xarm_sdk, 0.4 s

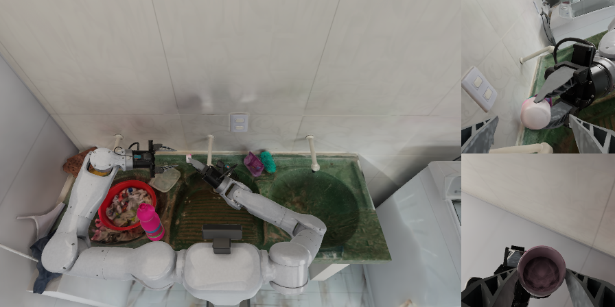R 411 144 337, 42 80 43, 47 21 -86, 34. L 395 198 372, 27 -91 -32, -89 -12 -43, 56. Camera -178 -30 1237, 57 1 -82, 1 -100 -1
right.set_servo_cartesian([411.3, 143.6, 337.2, -63.2, -16.6, -36.3])
right.set_gripper_position(348)
left.set_servo_cartesian([395.1, 198.4, 371.9, -126.2, -57.7, -131.4])
left.set_gripper_position(579)

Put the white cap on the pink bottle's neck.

right.set_servo_cartesian([406.4, 132.1, 357.7, -56.4, -8.3, -37.8])
right.set_gripper_position(0)
left.set_servo_cartesian([401.4, 187.3, 377.2, -122.4, -55.4, -141.0])
left.set_gripper_position(559)
